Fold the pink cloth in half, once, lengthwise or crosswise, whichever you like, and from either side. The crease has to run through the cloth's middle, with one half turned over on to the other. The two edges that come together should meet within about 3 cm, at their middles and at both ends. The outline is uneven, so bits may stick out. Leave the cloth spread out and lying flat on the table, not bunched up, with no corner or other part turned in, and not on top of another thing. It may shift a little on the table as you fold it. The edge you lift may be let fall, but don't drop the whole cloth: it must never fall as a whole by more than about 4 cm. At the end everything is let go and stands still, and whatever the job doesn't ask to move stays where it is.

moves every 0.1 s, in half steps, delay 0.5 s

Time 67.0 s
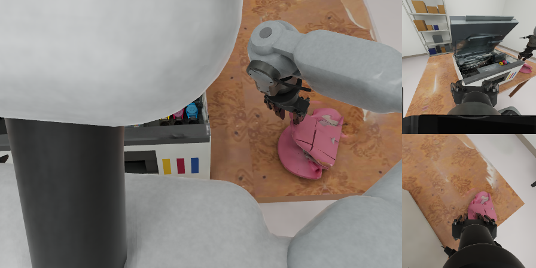C558 R551739405522596515584489447033e593628336 L402700368531556577593498464090e387660223

hold
hold
hold
hold
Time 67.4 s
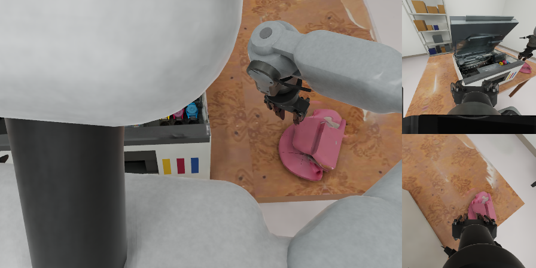C558 R551739405522596516584489447033e593628336 L402700368531556577593498464090e387660223

R501462480504500500500
R502424461511500500500
R511412445513500501500
R517420432511500500500
R524428422506500500500
R522430421507500502500
R517456453
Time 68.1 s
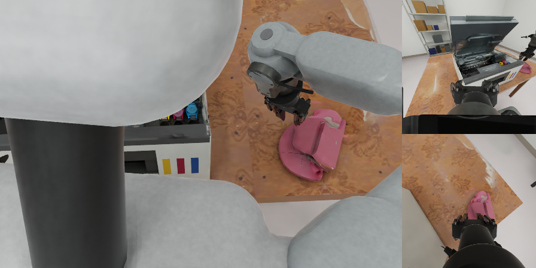C558 R551734402522596517584490447033e595626333 L402700368531556577593498464090e387660223

R507484485e509482484
Re499486503
hold
hold
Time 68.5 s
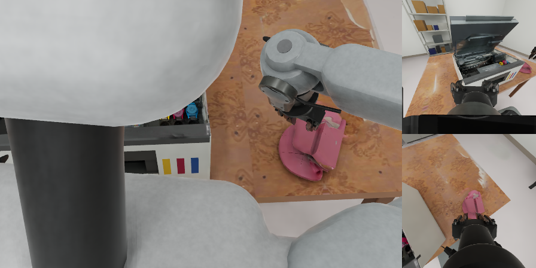C558 R554719388522595524585493447033e605620320 L402700368531556577593498464090e387660223

hold
hold
hold
hold
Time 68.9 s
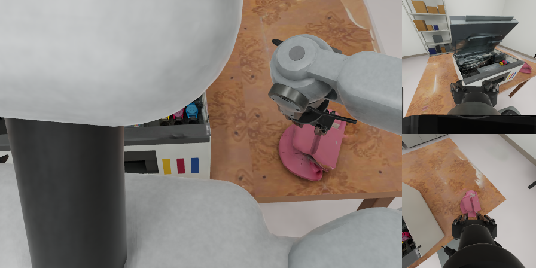C558 R555715384522594525584495447033e608617314 L402700368531556577593498464090e387660223

hold
hold
hold
hold
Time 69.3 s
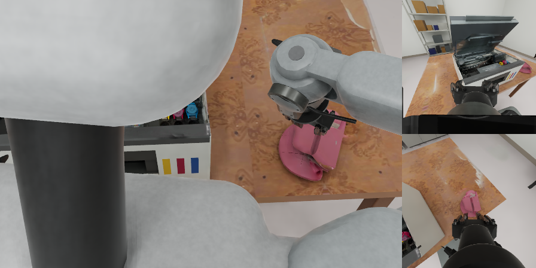C558 R555715384522594525584495447033e608617314 L402700368531556577593498464090e387660223

hold
hold
hold
hold
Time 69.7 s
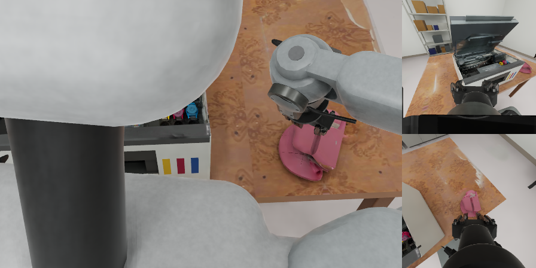C558 R555715384522594525584495447033e608617314 L402700368531556577593498464090e387660223

hold
hold
hold
hold
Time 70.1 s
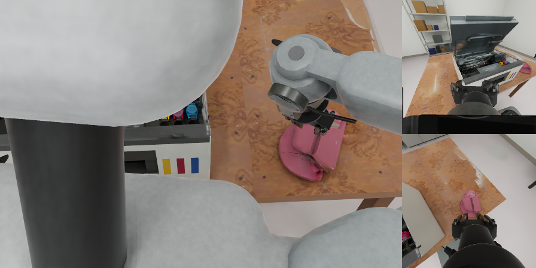C558 R555715384522594525584495447033e608617314 L402700368531556577593498464090e387660223

done
